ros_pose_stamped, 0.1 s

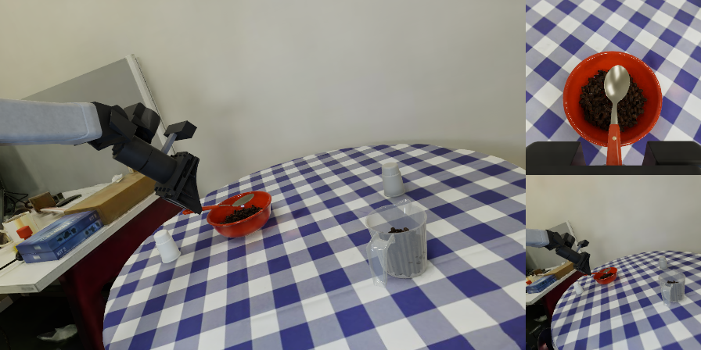R 546 105 108, 56 -20 -80, -28 -96 4, 15. Camera 140 -404 339, 76 57 -31, 49 -82 -30
pose: {position: {x: 0.5463, y: 0.1050, z: 0.1081}, orientation: {x: 0.940, y: -0.130, z: 0.309, w: 0.063}}
gripper: {position: 0.0150}

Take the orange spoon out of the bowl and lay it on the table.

pose: {position: {x: 0.5661, y: 0.1484, z: 0.1339}, orientation: {x: 0.900, y: -0.152, z: 0.403, w: 0.071}}
gripper: {position: 0.0000}
